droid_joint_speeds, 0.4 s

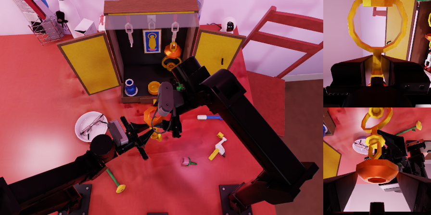R joints 39 97 111 -77 -30 -44, 233 -3 301, -2 63 -77, -100 -2 1, 66. L joints -47 72 21 50 11 0, 232 10 202, 53 -85 -2, 85 53 -1, 14. Camera -5 -4 861, 43 -2 -90, 0 -100 2

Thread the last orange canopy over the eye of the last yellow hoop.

[-0.06, -0.06, -0.22, 0.17, -0.07, -0.04, 0.72, 0.00, 0.00, -0.01, 0.02, 0.00, -0.01, 1.00]
